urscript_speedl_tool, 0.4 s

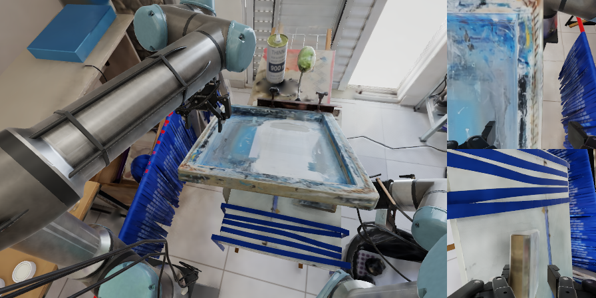R 233 716 269, -68 66 31, -60 -75 27, 49. L -122 528 405, -12 90 -42, -98 -4 19, 88. Camera 775, -11 84 53, 99 13 0

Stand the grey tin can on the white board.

speedl(in_tool([-0.001, -0.035, 0.009, 0.41, 0.00, -0.01]), a=5) # right
rq_move(93) # right
speedl(in_tool([0.000, 0.000, 0.000, 0.00, 0.00, 0.00]), a=5) # left
rq_move(0) # left
